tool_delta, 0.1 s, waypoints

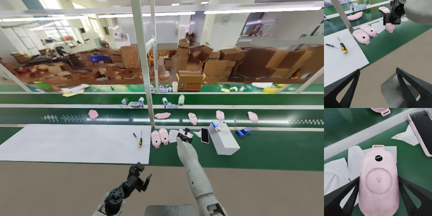R 208 816 460, 32 79 51, 85 0 -53, 88. L -121 678 161, 43 62 65, 83 0 -55, 89. Base. Camera 837, -1 67 75, 100 2 0

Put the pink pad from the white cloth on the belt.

R501499498500501500482 L499500501500500500500 B499500500
